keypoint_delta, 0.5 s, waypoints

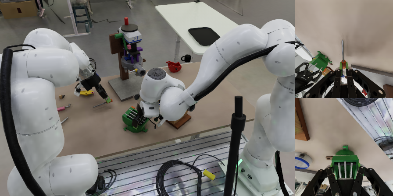R -40 795 713, -22 97 14, -53 0 -85, 73. L -214 778 863, 50 84 -19, -29 37 88, 15. Camera 834, 0 66 75, 100 0 0

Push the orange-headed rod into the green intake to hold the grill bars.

R500500500479500466521500534 L604504520549461476550459517
